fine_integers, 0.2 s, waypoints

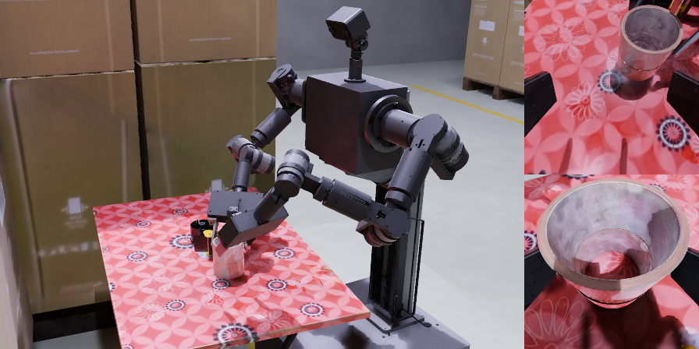R 539 82 75, 48 61 -63, 78 -62 -1, 86. L 586 218 142, 14 -65 -75, -98 -21 1, 86. Base. Camera 1174 1488 847, -44 -83 -34, -89 47 0
53862,8184,7544,-22857,-10993,-10819,8600,58615,21770,14230,20073,-16172,7593,8600,0,0,0

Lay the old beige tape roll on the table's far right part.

53643,7968,7548,-22855,-10969,-10816,8600,58616,21751,14232,20092,-16168,7610,8600,0,0,-3
